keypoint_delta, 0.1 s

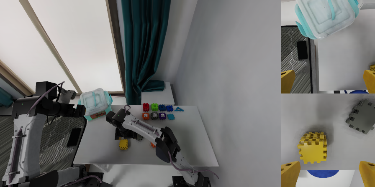R -90 736 279, 5 100 -4, 100 -4 3, 78. L -366 520 343, 1 87 49, 100 2 -6, 94. Camera 840, 0 75 67, 100 1 0

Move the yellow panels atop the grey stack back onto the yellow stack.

R520454509482495507491507510 L500500500
